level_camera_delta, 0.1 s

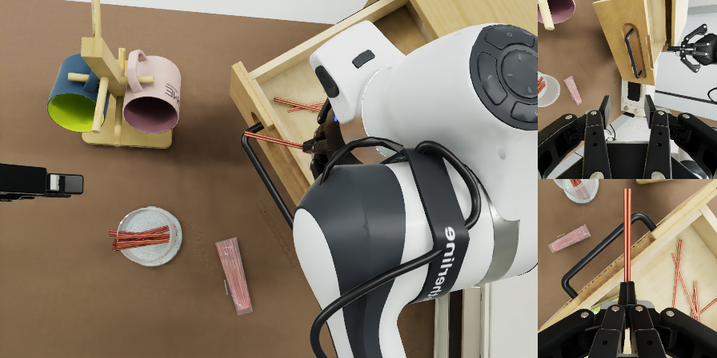R 111 642 101, -21 98 1, 17 3 98, 3. L -173 626 50, 87 50 1, 50 -87 0, 44. Camera 1010, 9 99 10, 100 -9 0

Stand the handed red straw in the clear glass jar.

R465490482500493509497 L500500500500500500501
